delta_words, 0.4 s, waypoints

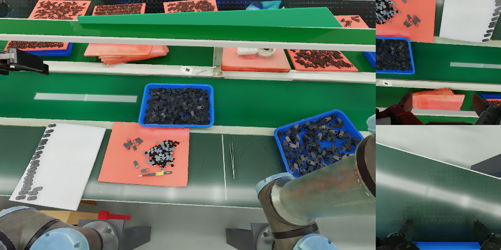R 578 744 119, -1 100 0, -98 -1 -21, 87. L -371 322 309, 0 87 50, -100 0 -1, 87. Camera 755, -1 89 46, 100 1 0

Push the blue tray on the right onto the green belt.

R left 24 up 6 away 34 tipaway 4 cw 4 open 1
